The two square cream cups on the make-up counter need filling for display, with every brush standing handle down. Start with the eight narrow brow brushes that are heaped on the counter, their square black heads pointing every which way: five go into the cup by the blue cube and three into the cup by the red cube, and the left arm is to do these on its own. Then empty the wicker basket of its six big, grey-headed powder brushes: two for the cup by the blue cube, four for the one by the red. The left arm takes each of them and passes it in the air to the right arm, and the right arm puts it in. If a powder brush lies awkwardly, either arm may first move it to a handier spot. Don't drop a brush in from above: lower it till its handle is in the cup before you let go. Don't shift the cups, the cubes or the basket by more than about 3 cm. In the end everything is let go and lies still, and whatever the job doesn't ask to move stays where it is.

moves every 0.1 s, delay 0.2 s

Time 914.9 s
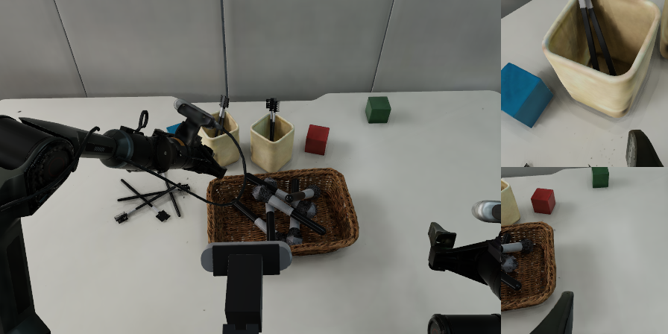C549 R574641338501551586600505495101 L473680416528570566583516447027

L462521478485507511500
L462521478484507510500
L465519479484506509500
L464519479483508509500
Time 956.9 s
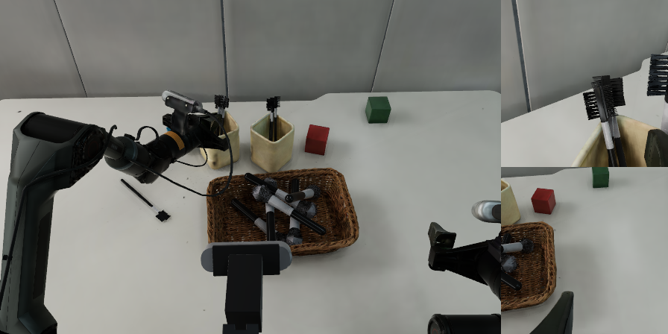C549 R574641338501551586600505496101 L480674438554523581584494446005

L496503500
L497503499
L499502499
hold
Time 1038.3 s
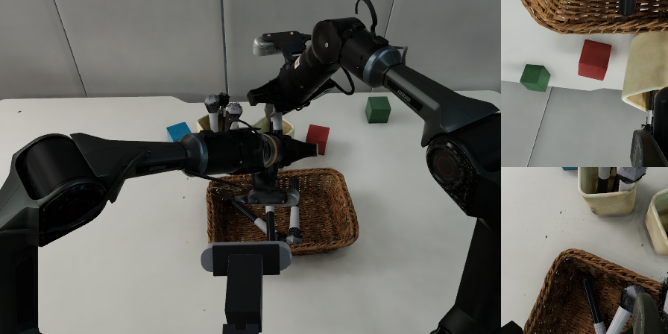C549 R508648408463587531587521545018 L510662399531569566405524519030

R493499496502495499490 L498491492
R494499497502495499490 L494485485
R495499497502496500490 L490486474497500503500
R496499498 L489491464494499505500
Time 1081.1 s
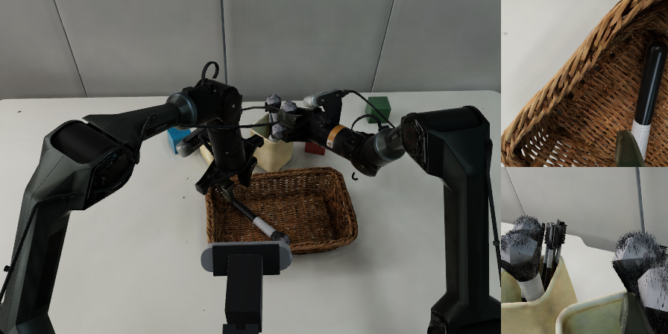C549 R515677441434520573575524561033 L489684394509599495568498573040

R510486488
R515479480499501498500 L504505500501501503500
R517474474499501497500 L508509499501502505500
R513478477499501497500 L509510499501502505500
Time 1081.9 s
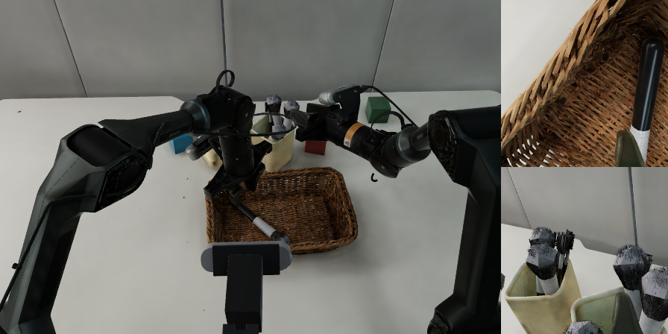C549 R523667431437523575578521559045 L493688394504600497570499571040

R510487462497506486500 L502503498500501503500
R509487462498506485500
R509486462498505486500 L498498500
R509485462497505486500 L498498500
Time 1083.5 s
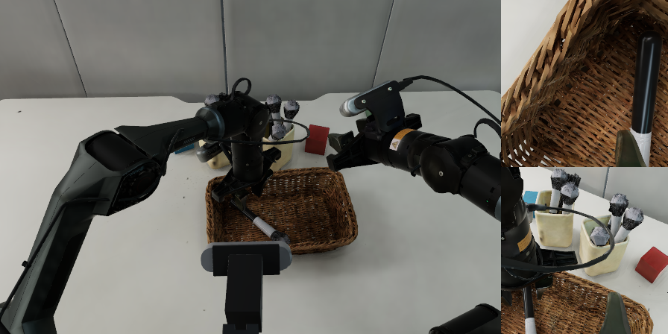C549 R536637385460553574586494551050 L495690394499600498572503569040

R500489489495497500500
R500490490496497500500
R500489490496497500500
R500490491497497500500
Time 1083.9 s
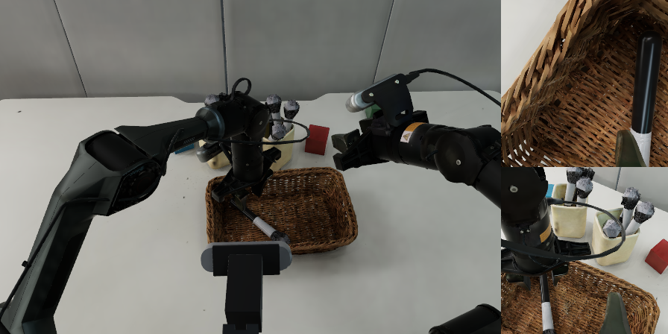C549 R536633380457557570584497554050 L495690394499600498572503569040

R500491492497497500500
R500491492497497500500
R500491492497497500500
R500492493
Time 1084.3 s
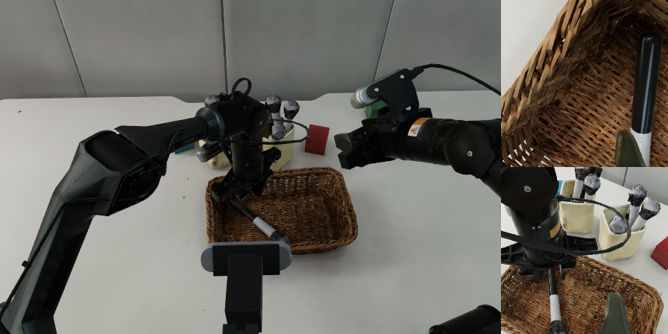C549 R536631377455559567583499556050 L495690394499600498572503569040

R499494496
R499496498
R499496498
R499497499
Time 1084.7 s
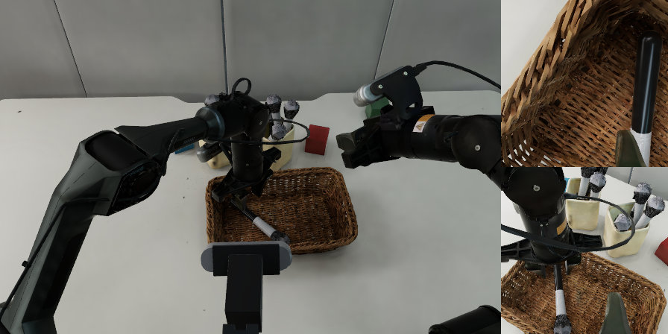C549 R537629376454560565582500558050 L495690394499600498572503569040

R499497499
R499498499
hold
hold
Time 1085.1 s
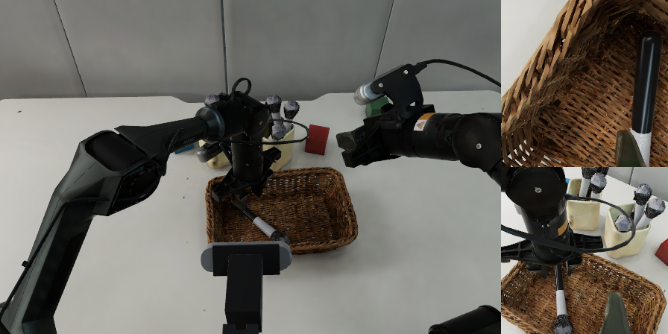C549 R536629376454560565581500558050 L495690394499600498572503569040

hold
L500508500
L500516500
L500525500
L500533499
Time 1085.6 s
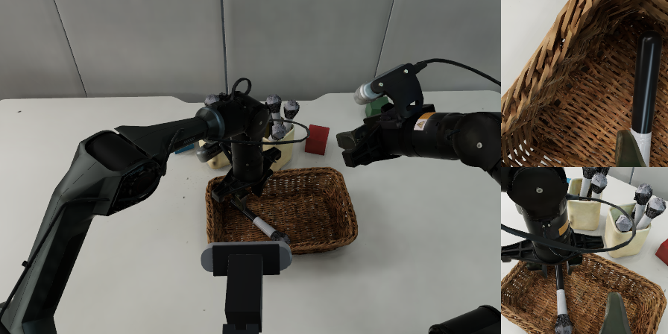C549 R536629376454561565581500558050 L495691394498600497572503569040

L500534499
L500531499
L500525500
L501520500
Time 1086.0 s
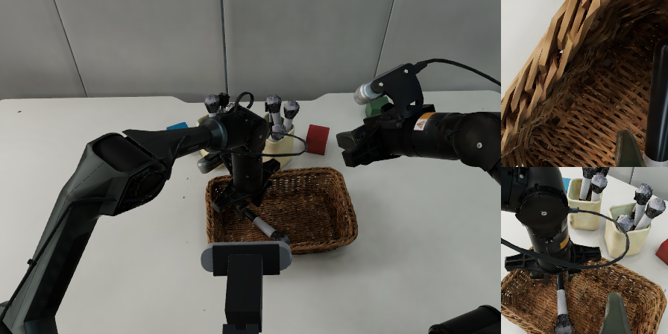C549 R536629376454561565581500558050 L495699393498600497572504569040

L500513500
L500508500
L499505500
L500505500
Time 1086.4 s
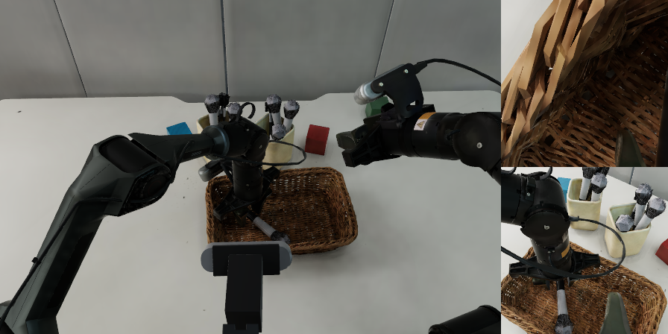C549 R536629376454561565581500558050 L495704393498600497572504569040

L500505500
L500504500
L500503500500500501461
L499502500500500501461
L500502500500500500476
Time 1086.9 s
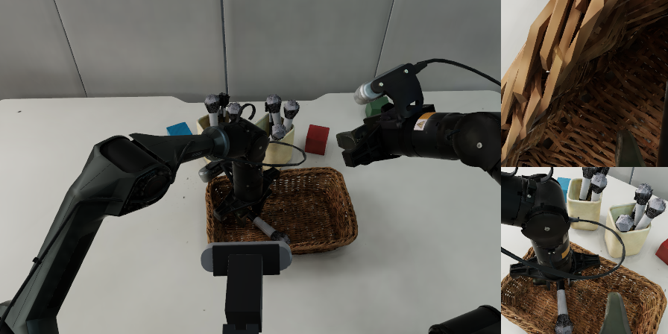C549 R536629376454561565581500558050 L495705393498600497572503569033

L500501500500501500484
L500501499500501500484
L500501499500501500484
L500496501
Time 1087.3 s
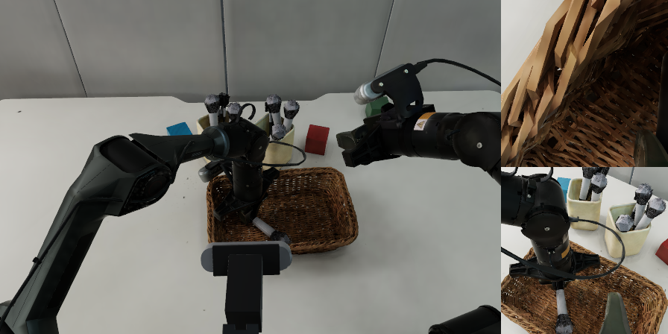C549 R536629376454561565581500558050 L495705393498600497572504569018

L499491503
L499480503502501499490
L500470505503500497490
L500455505505500496490
L500445503506501495490
L499446501505501495490
L498449500505501495490
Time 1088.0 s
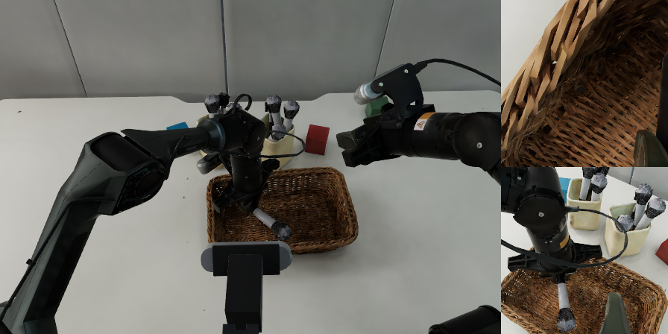C549 R536629376454561565581500558050 L495697395501600501572498570018

L498466499503501497490
L498481498
L498491497
L498494497
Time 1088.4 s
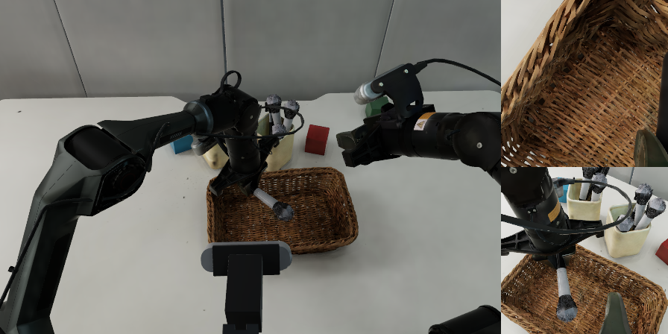C549 R536629376454561565581500558050 L495684397506600507571491570018

L499493497
L499493498
L500494498
L500495499
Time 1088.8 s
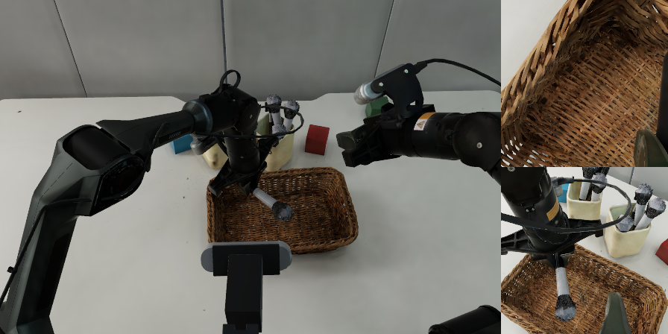C549 R536629376454561565581500558050 L495684396506600507571491569018

L501497499
hold
hold
hold
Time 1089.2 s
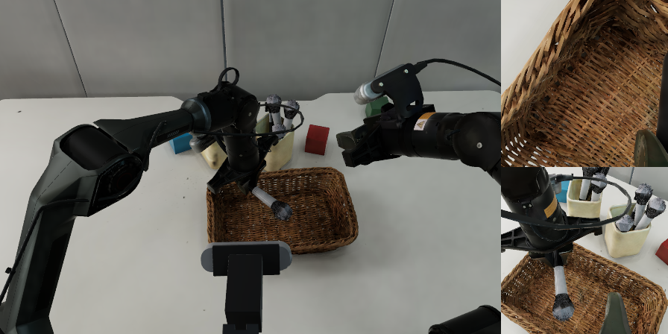C549 R536629376454561565581500558050 L495682396506600507572491569018

L503495501499498498490
L505491501497496495490
L509484501495492491490
L512479502494489488490
L515473502493487485490
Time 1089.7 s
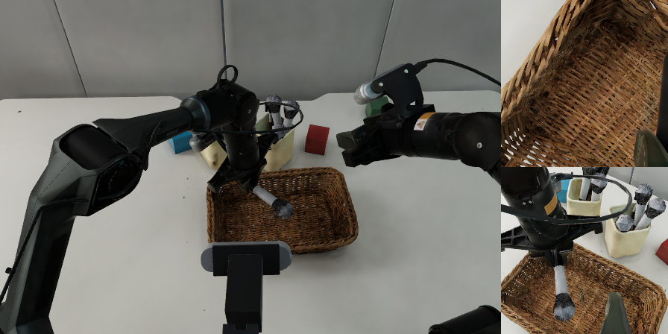C549 R536629376454561565581500558050 L495681396508600505571491570018

L518470501492485483490
L519469501491485482490
L519469501491484482490
R500500502501503503500 L518469501491484483490
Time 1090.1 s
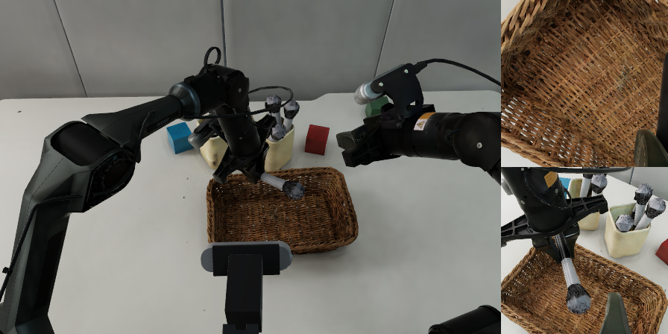C549 R536629376454561565581500558050 L499673397523597500559487580018

R499500504502505506500 L518468501490484483490
R498500507504509511500 L519468501490485482490
R498500509505512515500 L519467502490485482490
R498499510506513519500 L519467502491484482490
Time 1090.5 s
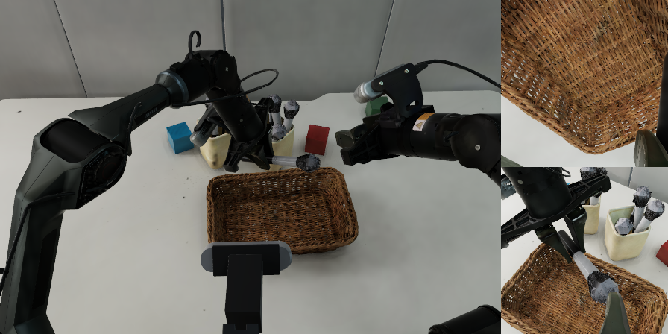C549 R536629376453559566583503556050 L504665397540592496542486590017

R498498511507514521500 L519467503491484482490
R497497512507513523500 L519467503491484482490
R497496512506512524500 L519468504491483482490
R497496512506510525500 L518471504491484483490
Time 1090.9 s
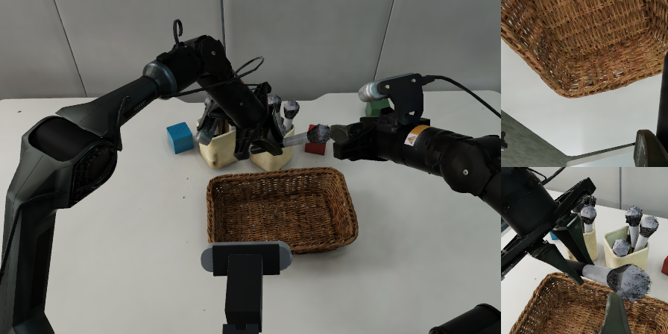C549 R534630380454546576588517544050 L509655397557582494525490596017

R497497512505510525500 L517471505491484483490
R497500513503509526500 L515476505492486485490
R498500513503508526500 L512480505493488488490
R495502517502505525500 L508487504496492492490
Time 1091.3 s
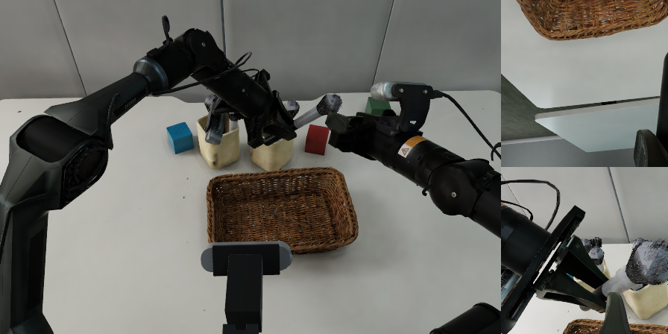C549 R532628384453528584586538535050 L515646397570571497509495599017

R491502519502503524500 L505493504497495495490
R488502522502501516500 L503497503499496497490
R490502523502501508500 L502499503499497498490
R492502521501501503500 L502499503499497499490
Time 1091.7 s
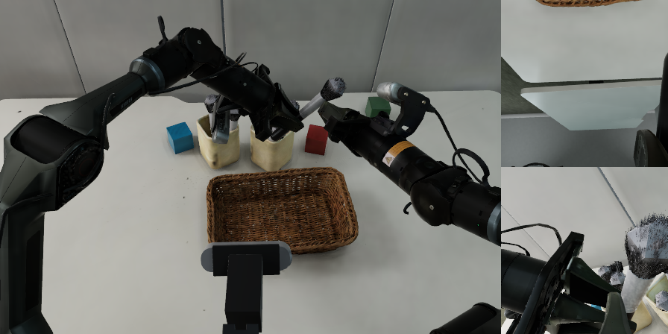C549 R528629390452516587574559530050 L517642397576565499502499600017

R494498519 L502499503
R497496514 L502499503
R498497512 L501499503
R499498511
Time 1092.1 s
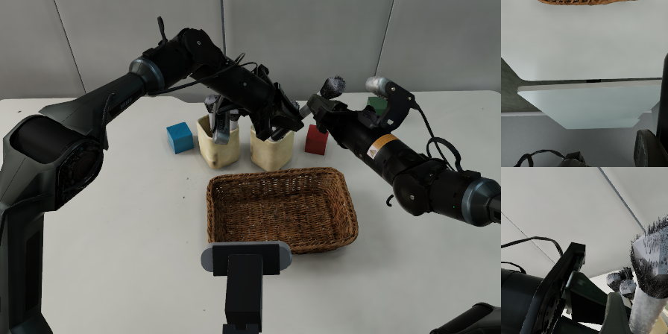C549 R525631396452514587572563529050 L517642398576565500500500600017

R499497511
R499497510
R499497510
R499497509
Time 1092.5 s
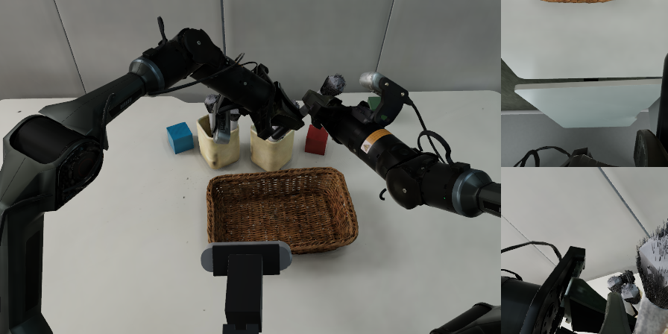C549 R523631399452514587572563529050 L517642398576565501499500600017

R500497507
R502496505
R503496503
R503496502
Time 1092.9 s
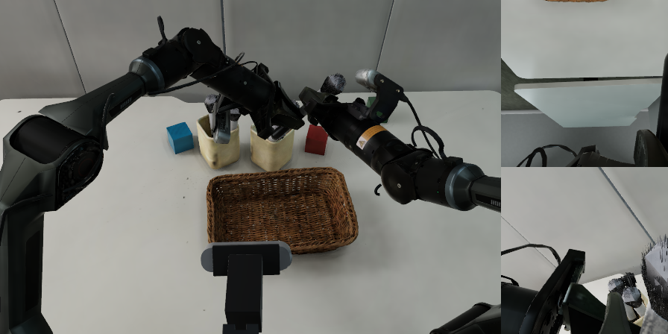C549 R522631401452514587572563529050 L517642398576565501499500600017

R503496502
R503496502
R503497502502501500460
R502498502502501500460
R501499501501501500464
R503501501500501500483
